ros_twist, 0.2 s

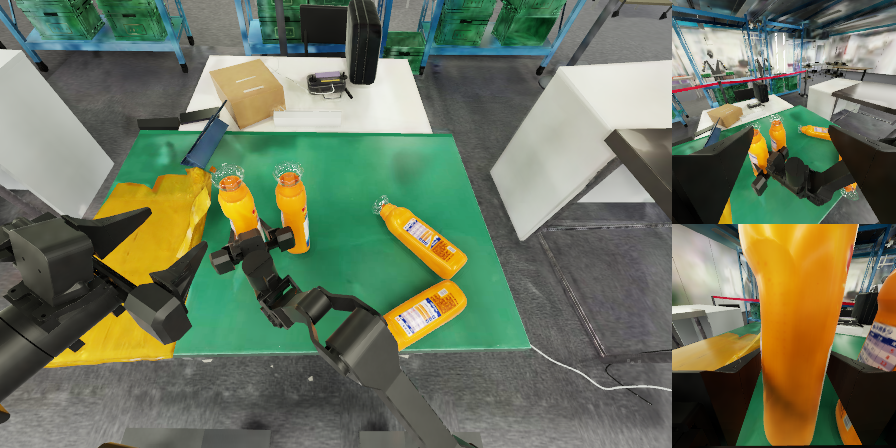R 472 165 150, 90 43 -6, 43 -90 1, 60. L 256 151 461, 86 -48 -17, -49 -87 -2, 86. Camera 68 -34 762, 57 -2 -82, 1 -100 3

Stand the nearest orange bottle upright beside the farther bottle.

right_twist: {linear: {x: 0.005, y: -0.007, z: -0.023}, angular: {x: -0.02, y: 0.00, z: -0.08}}
right_gripper: {position: 0.019}
left_twist: {linear: {x: 0.000, y: 0.000, z: 0.000}, angular: {x: 0.00, y: 0.00, z: 0.00}}
left_gripper: {position: 0.086}
